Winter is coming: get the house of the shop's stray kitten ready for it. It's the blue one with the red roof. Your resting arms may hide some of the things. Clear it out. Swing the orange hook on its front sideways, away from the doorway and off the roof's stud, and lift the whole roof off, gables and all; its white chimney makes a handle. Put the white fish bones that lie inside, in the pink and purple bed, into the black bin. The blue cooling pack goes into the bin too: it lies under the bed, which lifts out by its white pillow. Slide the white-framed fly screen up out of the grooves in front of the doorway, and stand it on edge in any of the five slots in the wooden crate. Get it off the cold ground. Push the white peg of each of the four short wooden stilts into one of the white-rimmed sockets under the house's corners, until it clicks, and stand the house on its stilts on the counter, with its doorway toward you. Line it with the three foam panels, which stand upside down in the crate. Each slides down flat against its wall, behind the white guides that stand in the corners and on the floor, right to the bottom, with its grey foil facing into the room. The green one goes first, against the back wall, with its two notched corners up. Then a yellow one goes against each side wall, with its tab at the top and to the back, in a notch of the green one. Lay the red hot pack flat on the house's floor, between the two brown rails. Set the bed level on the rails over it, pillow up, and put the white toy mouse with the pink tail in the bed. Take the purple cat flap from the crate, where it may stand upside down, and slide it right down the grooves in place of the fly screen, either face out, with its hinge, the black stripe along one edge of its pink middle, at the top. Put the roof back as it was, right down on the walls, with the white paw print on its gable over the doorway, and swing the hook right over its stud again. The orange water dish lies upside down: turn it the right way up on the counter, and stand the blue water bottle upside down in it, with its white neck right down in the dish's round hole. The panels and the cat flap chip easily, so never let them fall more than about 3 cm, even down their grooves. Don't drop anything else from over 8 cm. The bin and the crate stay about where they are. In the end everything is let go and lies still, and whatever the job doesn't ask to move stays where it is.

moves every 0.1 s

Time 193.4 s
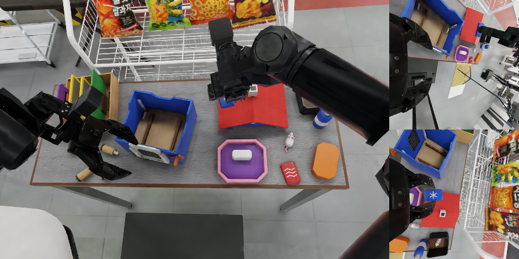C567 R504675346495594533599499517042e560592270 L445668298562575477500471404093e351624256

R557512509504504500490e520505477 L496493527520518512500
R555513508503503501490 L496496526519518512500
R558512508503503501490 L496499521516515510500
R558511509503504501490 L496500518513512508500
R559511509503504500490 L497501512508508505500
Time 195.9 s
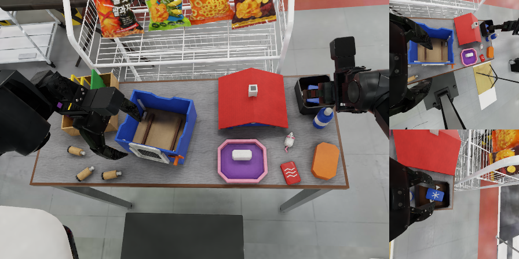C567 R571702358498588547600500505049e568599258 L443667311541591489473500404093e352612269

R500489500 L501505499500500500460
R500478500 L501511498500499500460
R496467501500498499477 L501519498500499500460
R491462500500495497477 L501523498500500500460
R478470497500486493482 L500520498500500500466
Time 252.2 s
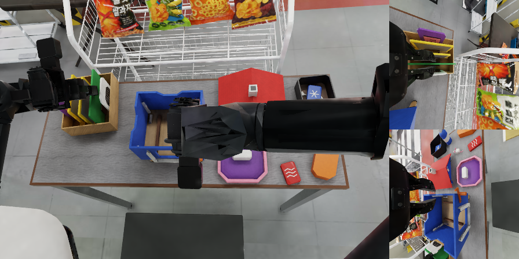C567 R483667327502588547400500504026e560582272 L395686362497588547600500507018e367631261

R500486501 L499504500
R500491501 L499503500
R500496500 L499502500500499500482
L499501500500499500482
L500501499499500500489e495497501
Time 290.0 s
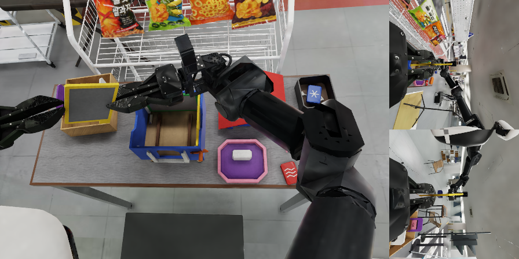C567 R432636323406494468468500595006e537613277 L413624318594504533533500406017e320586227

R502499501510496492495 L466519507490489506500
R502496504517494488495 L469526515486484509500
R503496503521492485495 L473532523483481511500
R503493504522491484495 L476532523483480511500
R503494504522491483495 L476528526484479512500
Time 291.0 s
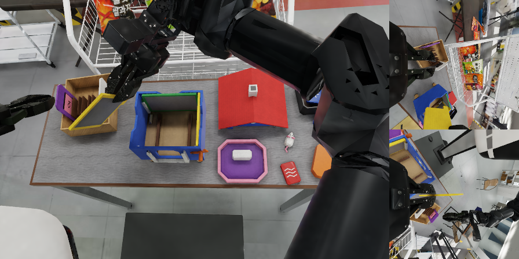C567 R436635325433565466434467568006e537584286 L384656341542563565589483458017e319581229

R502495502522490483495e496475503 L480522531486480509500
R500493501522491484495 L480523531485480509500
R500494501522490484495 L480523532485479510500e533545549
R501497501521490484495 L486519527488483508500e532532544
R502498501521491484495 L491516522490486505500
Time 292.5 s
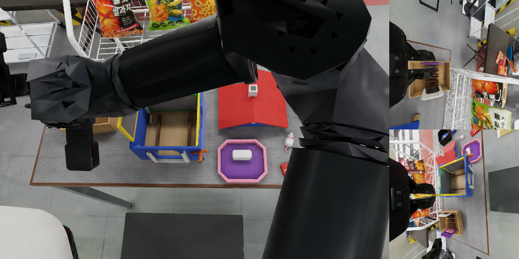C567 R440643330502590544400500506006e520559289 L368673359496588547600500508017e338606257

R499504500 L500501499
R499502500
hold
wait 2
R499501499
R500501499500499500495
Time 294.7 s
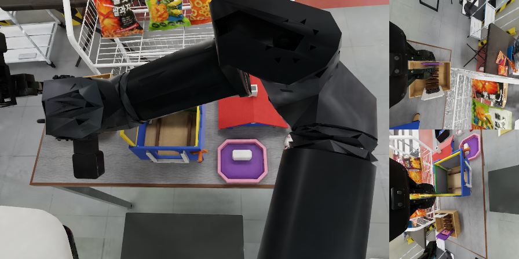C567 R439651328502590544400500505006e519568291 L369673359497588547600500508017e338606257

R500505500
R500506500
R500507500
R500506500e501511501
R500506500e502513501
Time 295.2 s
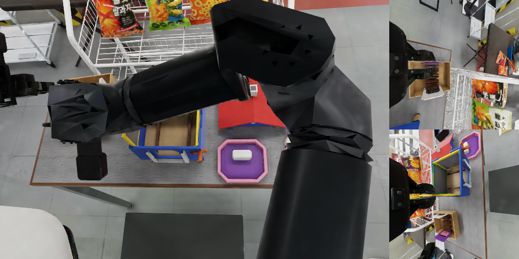C567 R439655328502590544400500505006e519570291 L369673359497588547600500508017e338606257

R500506499
R500505500
R500505501
R500507500
R500506500
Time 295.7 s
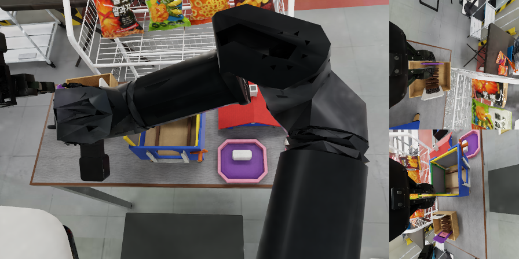C567 R439658328502590544400500505006e519573291 L369673359497588547600500508017e338606257

R500506500
R500506500e501512500
R500506500e502512500
R500506499
R500506500
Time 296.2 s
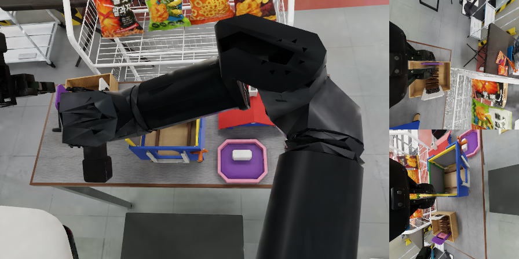C567 R439661328502590544400500505006e519577292 L369673359497588547600500508017e338606257

R500505500
R501506500
R500506501
R500506500
R500506500e501511500
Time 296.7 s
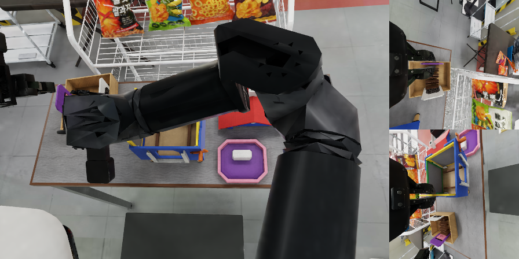C567 R439663328502590544400500505006e519579292 L369673359497588547600500508017e338606257

R500507500e501513499
R500506499
R500505500
R500506501
R500505500
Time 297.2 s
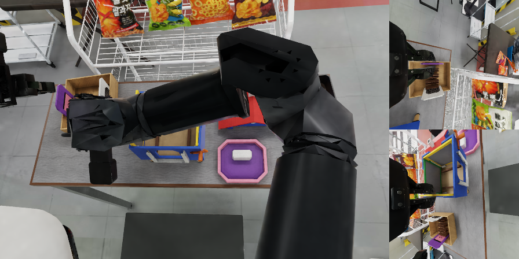C567 R439667328502590544400500505006e519583291 L369673359497588547600500508017e338606257

R500505500
R500506501
R500506500e501511499
R500506500e501512499
R500507499
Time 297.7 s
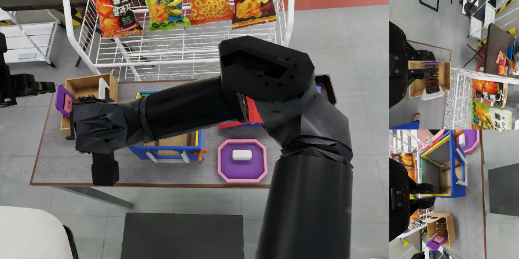C567 R439670328502590544400500505006e519586291 L369673359497588547600500508017e338606257

R500505500
R500503501
hold
hold
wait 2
R500499500500499500514 L500505499
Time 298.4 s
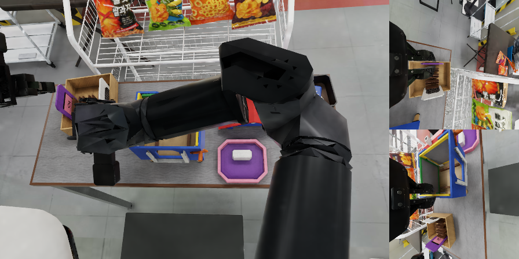C567 R439671328502590544400500505007e519586291 L369673359497588547600500508017e338606257

R500499500500500500514 L499511498
R501499500500500500511 L499518497
R501499500500500500505 L500522498
R500491500 L501520498
R500483500 L501516499
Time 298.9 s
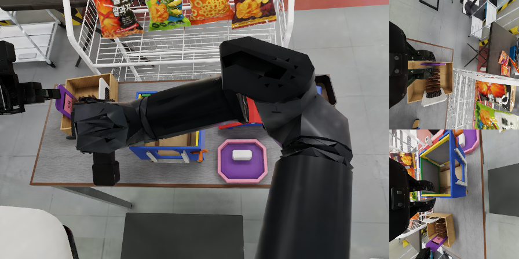C567 R439669328502590543400500505018e520586291 L368681358496588547600500508017e338609256

R500477501 L501510500
R500476500e505496500 L501507500
R499481500e503499499 L502504501
R498489500 L501502501
R500495499 L501501501500499500483
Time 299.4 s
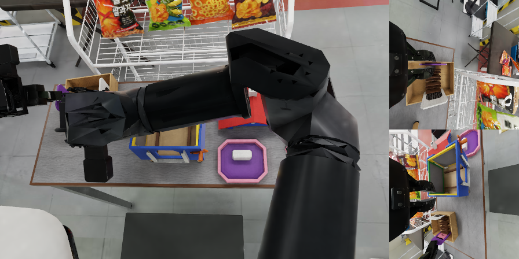C567 R439661328502590544400500505018e521584291 L368684358496588547600500508014e339609256

R501497500 L501501501500499500483
L501501501500500500489
hold
hold
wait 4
R508500499498506502539 L500490500
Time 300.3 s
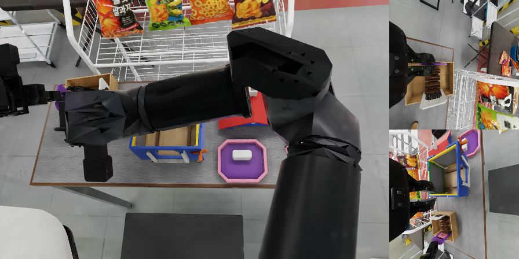C567 R440660328502590543400499506023e523584291 L368684358496589546600500508005e339609256

R517500498495513504539 L500480499
R527500496493520508530 L500463502
R534499495491525510512 L499452504
R537500495490526511500 L504450502502502499496
R535499496491526511500 L507453498502505499496
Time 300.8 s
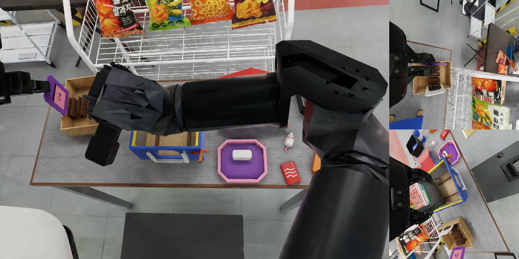C567 R456659327502596528412488546057e536588286 L370666357498589546600500505005e336604257

R536500495491526511500 L522461489501512500496
R535499495491526511500 L534467482501519500496
R535499495490527511500e529504483 L542471477501522500496
R535499495490527510500e528503482 L541473476502522500496e500494504
R537499497492527510500 L544473476502523500496
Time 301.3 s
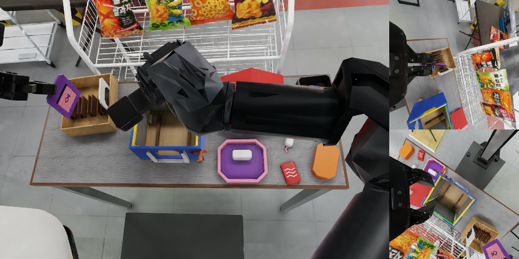C567 R473659325495599513444487581057e550591278 L387653347512589544597500474005e335599258

R536500496492526510500 L544472476501523499496
R536503495492527510500 L545472476501523499496
R536504494494527510500 L544474476501523500496
R537508491495527509500 L547478475501523500496e507482516
R537510490495528508500 L547481475501523500496e509482517
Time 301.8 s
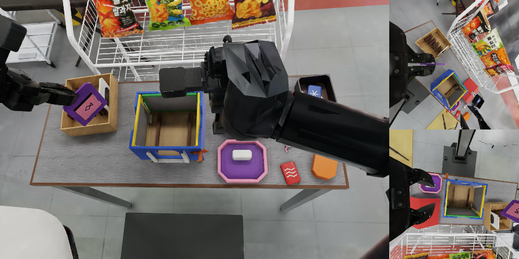C567 R494661321480598506497493600057e564597263 L413641332532589534574499433005e339594266

R537515488496528508500 L544485474502524501496
R538518487497528507500 L547488473501525500496
R539524482498529505500 L549492472501525499496
R539527481500529504500 L547494473502525500496
R538531477500529504500 L547497472502526500496
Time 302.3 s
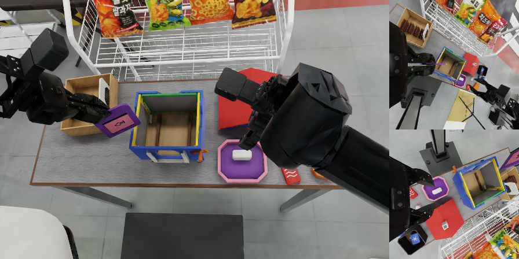C567 R514671315475595517549497587057e572607243 L437638317544588516537498407005e348589276

R540533476501530503500 L547497472502526500496
R539535474501531503500 L547497471502525500496e524488518
R539536472500531503500 L548498470501526500496e524481518
R545534476500532502500e492520450 L534502478501519501496
R549535477501534502500 L521505486502512501496
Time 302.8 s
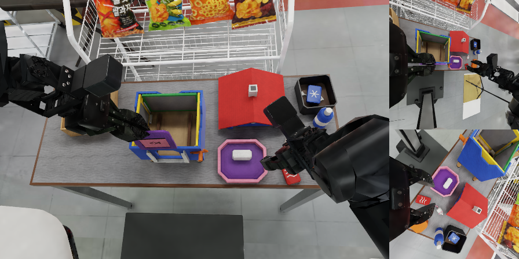C567 R534688305485593533587497549057e569621219 L459638304547588498498499400005e358583283

R540532476500528503500 L510506493501506500496e502486503
R528526479500522503500 L503505497e497484500
R520516488500515501500 L496503502
R511511491499509501500e500497489 L498500502
R506505496500504500500e507492495
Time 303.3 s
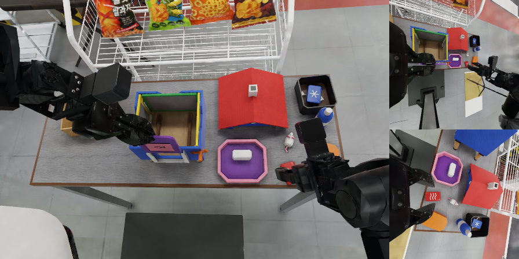C567 R543696299491592537597501523057e561629205 L460640302547588497494500400005e358580284

R507504496 L500498501e499492500
R502502498 L500498501e499492500
R501501499 L498499502
R501501499
R501501499
R501501499
R501501499
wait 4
L500500502
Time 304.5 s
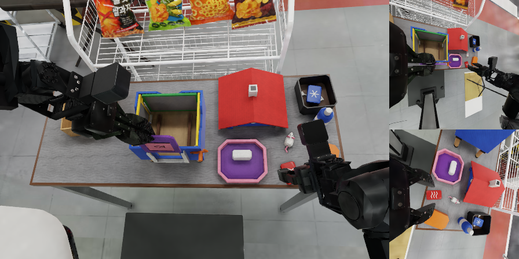C567 R545697298492593537598499522057e562628204 L460640303547588497494500400005e357578283

L499502504
L498505503
L498508501e499494500
L499508499e499493500
L497508501
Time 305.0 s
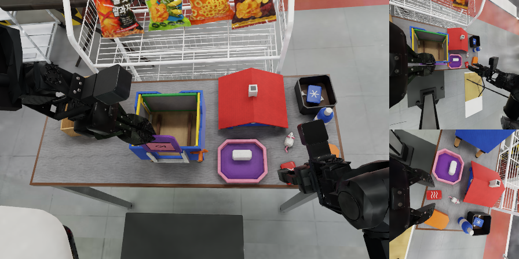C567 R545697298492593537598499522057e562629204 L460642303548588497494500400005e357576283

L499508501
L499507501
L499507502
L500506504
L499506504e502496501
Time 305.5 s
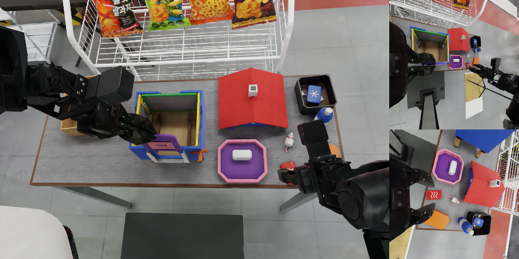C567 R545697298492593537598499522057e562629204 L460645305548588498494501400005e357577283

L500506504e502495501
L498507503
L499508501
L499507500
L499508500
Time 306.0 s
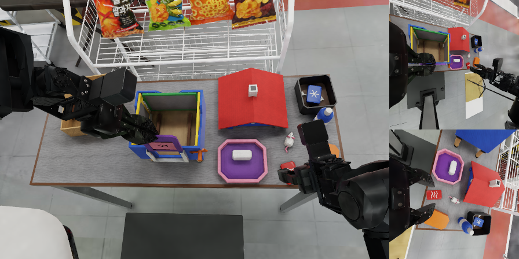C567 R545697298492593537598499522057e562629204 L460647305547588497494500400005e357577283

L499508500
L499508500
L499508500
L499508500
L499508500
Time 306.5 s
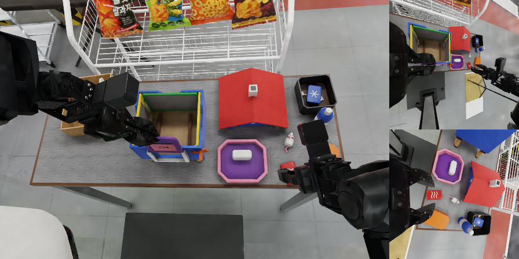C567 R545697298492593537598499522057e562629204 L460650305547588497494500400005e356578283

L500508500
L500508500
L500508500
L500508500
L499508500
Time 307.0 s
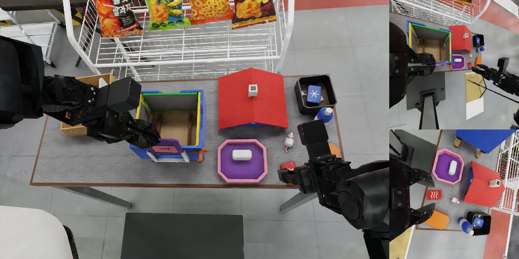C567 R545697298492593537598499522057e562629204 L460654305547588497494500400005e356580283

L500508500
L500508500
L499508500
L500508500
L500508500
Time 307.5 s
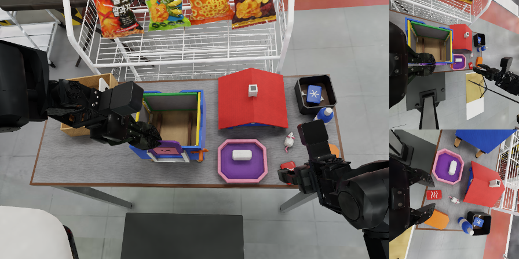C567 R545697298492593537598499522057e562629204 L460657305547588497494500400005e356582283

L499508500
L500507500
L500508500
L500508500
L500508499
